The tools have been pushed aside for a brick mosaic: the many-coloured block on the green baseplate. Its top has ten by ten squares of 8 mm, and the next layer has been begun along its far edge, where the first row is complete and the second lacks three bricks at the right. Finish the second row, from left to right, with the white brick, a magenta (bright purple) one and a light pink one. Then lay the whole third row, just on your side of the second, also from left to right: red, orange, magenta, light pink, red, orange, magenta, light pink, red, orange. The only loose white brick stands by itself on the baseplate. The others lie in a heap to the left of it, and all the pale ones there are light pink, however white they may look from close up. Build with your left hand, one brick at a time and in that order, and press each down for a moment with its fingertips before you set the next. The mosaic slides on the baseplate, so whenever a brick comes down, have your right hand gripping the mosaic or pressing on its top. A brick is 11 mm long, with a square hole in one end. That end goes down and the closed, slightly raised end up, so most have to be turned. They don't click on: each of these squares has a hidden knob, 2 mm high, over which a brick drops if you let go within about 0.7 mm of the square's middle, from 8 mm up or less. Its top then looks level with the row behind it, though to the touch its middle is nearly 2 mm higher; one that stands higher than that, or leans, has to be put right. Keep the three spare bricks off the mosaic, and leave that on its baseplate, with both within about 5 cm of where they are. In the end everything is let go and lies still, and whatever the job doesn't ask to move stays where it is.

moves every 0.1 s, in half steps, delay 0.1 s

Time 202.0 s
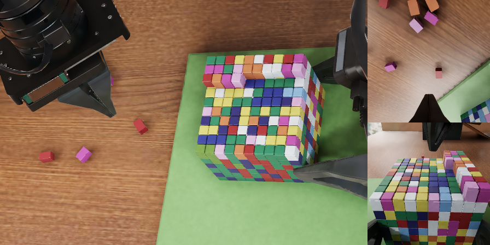C556 R457666335402514517517500598081 L418663343503598481589506545000

L512502518494488481500
L510502518494490483500
L508500519497492486500
L508500519502494489500
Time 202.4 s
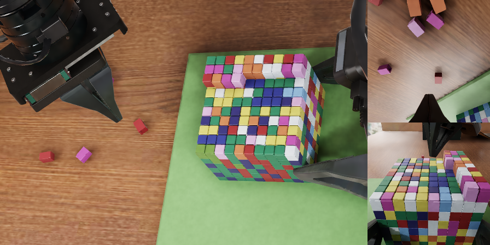C556 R457666335402514517517500598081 L419666343511595472587505550000

L508502519504496491500
L508504519506498492500
L506502519506498492500
L506498517506498492500
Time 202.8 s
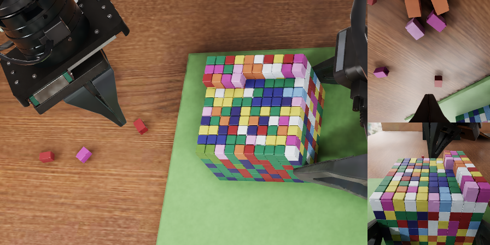C556 R457666335402514517517500598081 L419667343512595471586505550000

L504496518507498494500
L504496518507498494500
L504496518507498494500
L504496518507498494500
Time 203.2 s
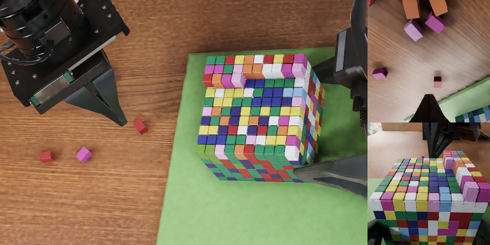C556 R457666335402514517517500598081 L419667343513595471586503550000

L503496514505498497500
L504496509
L504496507
L503496505
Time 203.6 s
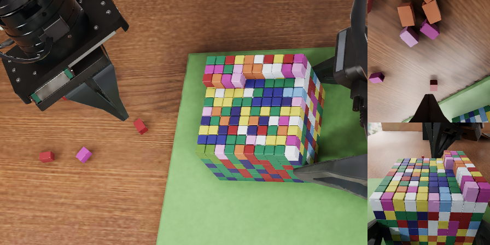C556 R457666335402514517517500598081 L419667344514595472586502551000

L503496505
L501496504
L500496502
hold
